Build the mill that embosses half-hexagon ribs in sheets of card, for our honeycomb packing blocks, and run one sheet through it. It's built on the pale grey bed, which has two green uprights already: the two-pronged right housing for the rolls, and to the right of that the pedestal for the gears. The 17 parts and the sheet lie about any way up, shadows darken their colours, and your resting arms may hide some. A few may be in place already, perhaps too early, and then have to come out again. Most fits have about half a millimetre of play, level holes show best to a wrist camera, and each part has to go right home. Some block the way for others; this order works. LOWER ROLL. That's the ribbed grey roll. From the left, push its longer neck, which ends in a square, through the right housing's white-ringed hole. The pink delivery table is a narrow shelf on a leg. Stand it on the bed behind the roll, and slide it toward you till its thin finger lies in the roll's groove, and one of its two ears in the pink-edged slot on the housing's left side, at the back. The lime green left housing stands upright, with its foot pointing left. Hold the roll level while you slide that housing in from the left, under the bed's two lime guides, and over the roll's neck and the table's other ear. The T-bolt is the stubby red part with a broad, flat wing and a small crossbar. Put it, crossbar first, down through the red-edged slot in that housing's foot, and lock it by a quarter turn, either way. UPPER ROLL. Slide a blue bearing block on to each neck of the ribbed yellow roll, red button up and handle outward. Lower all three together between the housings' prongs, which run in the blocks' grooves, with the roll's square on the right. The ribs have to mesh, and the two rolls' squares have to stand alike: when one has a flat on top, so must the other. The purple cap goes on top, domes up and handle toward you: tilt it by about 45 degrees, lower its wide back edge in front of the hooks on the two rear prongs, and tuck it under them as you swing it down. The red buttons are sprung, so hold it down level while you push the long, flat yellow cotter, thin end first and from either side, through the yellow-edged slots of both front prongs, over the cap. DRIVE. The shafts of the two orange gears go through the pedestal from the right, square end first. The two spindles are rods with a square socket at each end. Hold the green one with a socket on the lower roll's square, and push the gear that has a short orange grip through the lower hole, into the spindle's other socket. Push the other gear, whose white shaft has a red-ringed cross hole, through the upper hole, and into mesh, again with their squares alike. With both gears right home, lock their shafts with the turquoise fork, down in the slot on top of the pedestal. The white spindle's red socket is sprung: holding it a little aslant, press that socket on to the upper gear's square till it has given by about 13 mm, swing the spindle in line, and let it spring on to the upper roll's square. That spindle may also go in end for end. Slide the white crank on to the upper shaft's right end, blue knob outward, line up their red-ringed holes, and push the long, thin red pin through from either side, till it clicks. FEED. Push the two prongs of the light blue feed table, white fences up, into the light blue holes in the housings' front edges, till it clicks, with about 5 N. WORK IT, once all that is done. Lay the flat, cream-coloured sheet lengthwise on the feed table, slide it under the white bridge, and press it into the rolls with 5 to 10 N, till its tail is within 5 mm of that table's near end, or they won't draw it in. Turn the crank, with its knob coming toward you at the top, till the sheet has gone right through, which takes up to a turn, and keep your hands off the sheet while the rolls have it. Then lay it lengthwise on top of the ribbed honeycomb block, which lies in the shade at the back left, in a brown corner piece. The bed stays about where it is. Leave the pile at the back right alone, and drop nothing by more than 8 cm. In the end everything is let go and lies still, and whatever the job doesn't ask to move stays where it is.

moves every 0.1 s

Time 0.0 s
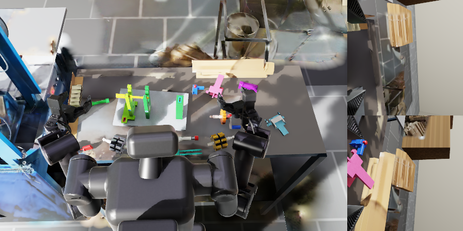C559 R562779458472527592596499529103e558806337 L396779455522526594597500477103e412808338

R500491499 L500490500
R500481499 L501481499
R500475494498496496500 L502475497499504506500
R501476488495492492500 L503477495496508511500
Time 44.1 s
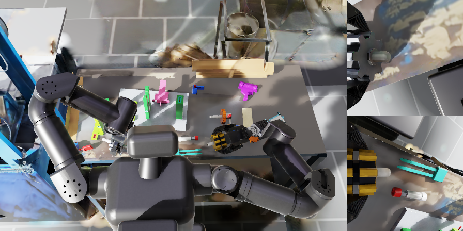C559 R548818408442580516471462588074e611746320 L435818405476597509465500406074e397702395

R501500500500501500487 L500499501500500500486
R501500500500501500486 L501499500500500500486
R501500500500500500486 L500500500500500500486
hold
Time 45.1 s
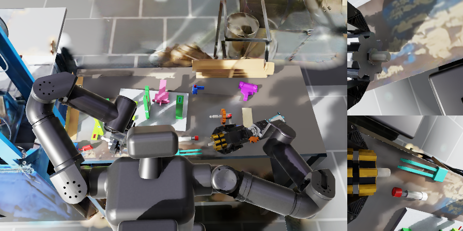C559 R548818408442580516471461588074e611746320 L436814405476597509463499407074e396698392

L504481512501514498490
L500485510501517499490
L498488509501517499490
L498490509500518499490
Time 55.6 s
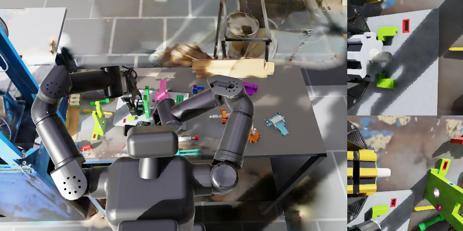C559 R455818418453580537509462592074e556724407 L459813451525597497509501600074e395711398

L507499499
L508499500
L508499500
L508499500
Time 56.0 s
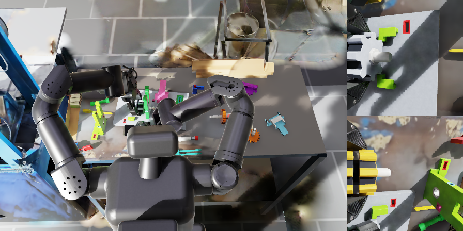C559 R455818418453580537509462592074e556724407 L459813451524597497508501600074e396711398

L500500500500500500490
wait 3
L499499501501501502490
L497498501501502505490
L494498501501502504490
L493498501
L495499501
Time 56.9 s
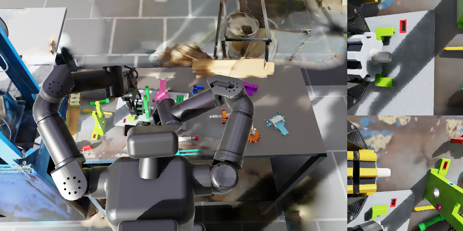C559 R455818418453580537509462592074e556724407 L457813451520598498510500600074e397709399

L498499500
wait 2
L501499500
L502498500500499501490
L504498499
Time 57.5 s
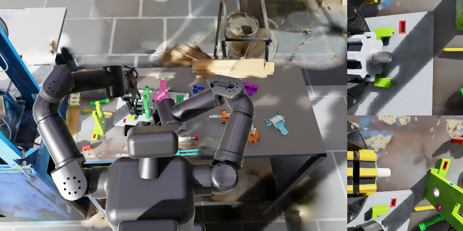C559 R455818418453580537509462592074e556724407 L457813451520598497509501600074e397709399

L507499499
L507499500
L507499500
L507499500
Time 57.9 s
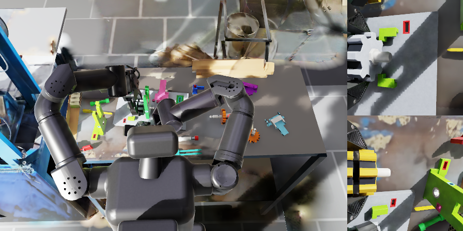C559 R455818418453580537509462592074e556724407 L459812451519598498509501600074e399709399

L507499500
L505499500
L503499500
L502499500
L502499500
L502499500
L502499500
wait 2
L502500500
L503500500
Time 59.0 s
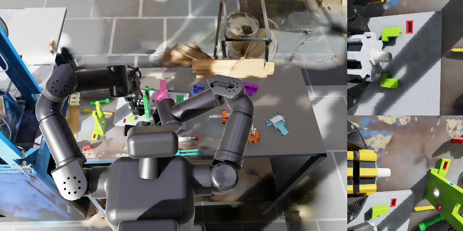C559 R455818418453580537509462592074e556724407 L460812451519598498509501600074e400709400

L502500500
hold
hold
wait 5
R500500500500500500520 L500499500
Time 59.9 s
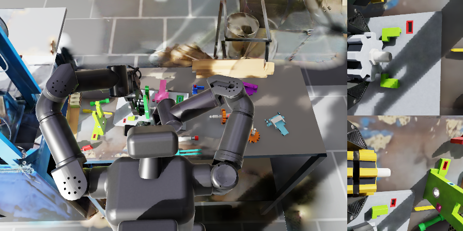C559 R455818418453580537509462592075e556724407 L460812451519598498509501600074e400709400

R500500500500500500520 L499499500
R500500500500500500518 L499499500500500500520
R500500500500500500508 L500499500500500500520
L499500500500500501517
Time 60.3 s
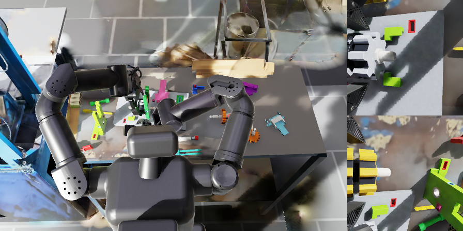C559 R455818418453580538509462592094e556724407 L461811451520598498509500600089e400709399

L496503499500499501508
L496503499
L496502499
L497501500
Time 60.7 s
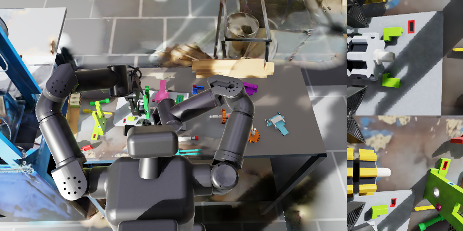C559 R455818418453580538509462592094e556724407 L461812451519598498509500600094e400709399

L498501500
hold
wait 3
R504493497 L498491500
R507487494 L496482500
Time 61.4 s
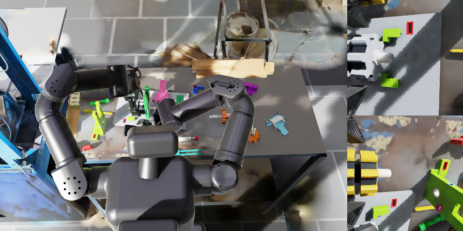C559 R456817417453580537509462592094e557723407 L460810451519598498508500600094e399707399

R513475490 L495463502
R518467487 L495449502
R517467488 L498446504501495500500
R515471490 L500452503501490499500
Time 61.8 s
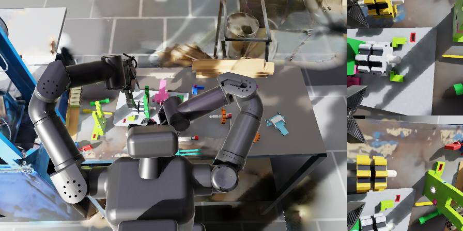C559 R462806412453580537509463592094e564716404 L457793450519598498503501600094e398699394

R511480493 L501458503502485499500
R507485497 L500461503502482499500
R504492498 L500462504502482500492
R501496500 L500463504502482500492
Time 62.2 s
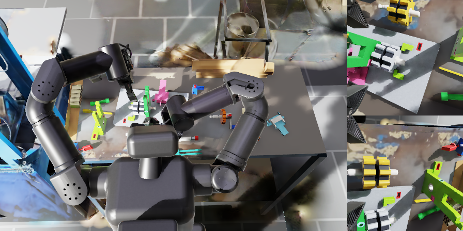C559 R465802410453580538509462592094e567713401 L456779451519598504477501597091e400693391

L502463504502482499486
L502463504502482499489
L509465507502482499485
L516466509502482499490
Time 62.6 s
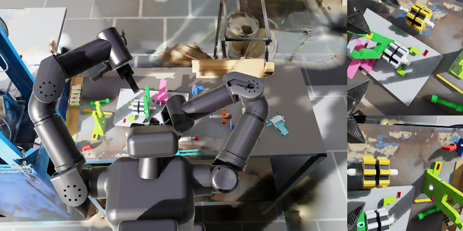C559 R465801410453580538509462592094e567713401 L457765452518598510451500587075e406688389

L524474511502482500485
L529480512502482500490e547488500
L533489513501482499485e551491500
L529492517503481501490
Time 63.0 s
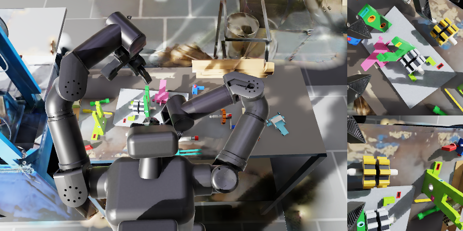C559 R465801410453580538509462592094e567713401 L469759456516597515429501571059e422686391

L529496516502481501488
L530499516502482501492
L524505514501485501495
L523509509499487498500e505545528
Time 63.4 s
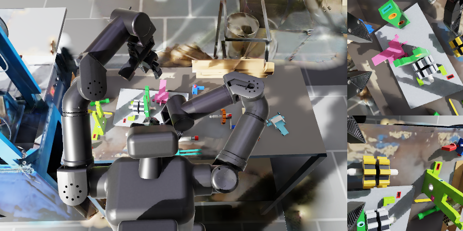C559 R465801410453580538509462592094e567713401 L478757461510597522416497554050e433692395

L521511508498488498500e503541524
L520512508498488498500e503535518
L517523509498484498500e492522512
L513533507498482498500
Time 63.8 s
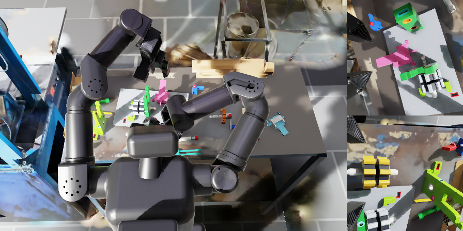C559 R465801410453580538509462592094e567713401 L485763465508597524407499536050e432702401

L504535504499482500500
L499534503500481500500
L498535501500485500500e477513506
L498533499500491500500e481520508
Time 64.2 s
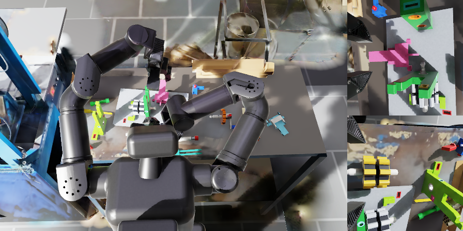C559 R465801410453580538509462592094e567713401 L485776467502596526401498513050e424704402

L502529496498494498500
L502524498
L501519501
L501518501
